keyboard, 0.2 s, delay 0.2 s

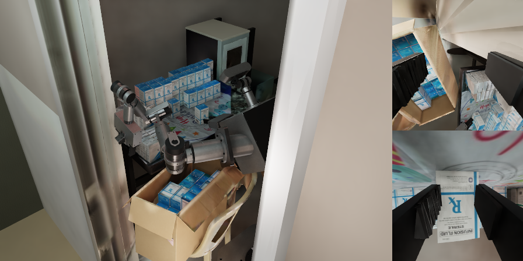R 77 1179 1841, -63 38 68, -74 -1 -68, 41. L -307 923 1220, -18 96 21, -65 -27 71, 72. Camera 1222, 0 56 83, 100 0 0

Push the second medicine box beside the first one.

R> a2 w4 x4 L> x1
